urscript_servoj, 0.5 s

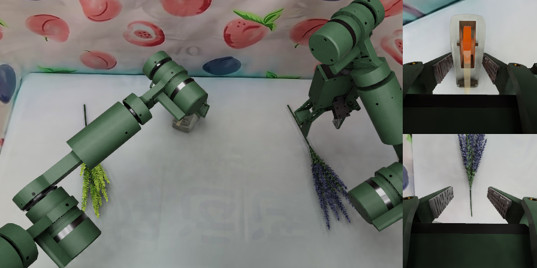R joints 157 -105 66 66 22 -135 29, 458 -280 121, -7 -5 -100, -16 99 -4, 70. L joints -140 -119 139 -41 -14 76 -23, 597 18 24, 28 -16 -95, -50 -87 0, 57. Camera 59 38 921, 46 -5 -89, -10 -99 0
servoj([2.7333, -1.8310, 1.1432, 1.1446, 0.3873, -2.3476, 0.5040]) # right
rq_move(46) # right
servoj([-2.4444, -2.0698, 2.4202, -0.7229, -0.2513, 1.3335, -0.4072]) # left
rq_move(84) # left

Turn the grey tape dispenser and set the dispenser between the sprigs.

rq_move(40) # right
servoj([-2.4739, -2.0706, 2.4084, -0.7547, -0.2664, 1.3843, -0.4067]) # left
rq_move(206) # left
